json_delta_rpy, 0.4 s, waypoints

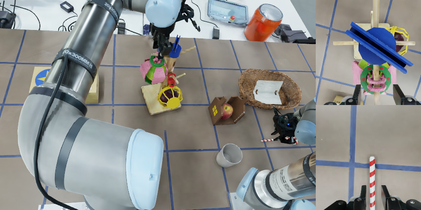R 353 -516 51, 0 0 -100, 100 7 0, 25. L 574 69 352, 0 0 -100, -96 -28 0, 49. Camera 1 199 954, 49 -16 -86, -8 -99 14

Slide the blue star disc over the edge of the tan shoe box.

{"right": {"position": {"x": 0.2, "y": -0.2, "z": 0.1}}, "left": {"position": {"x": 12.3, "y": 98.0, "z": 16.8}, "rotation": {"roll": -2.4, "pitch": 2.5, "yaw": 18.9}, "grip": 0.55}}
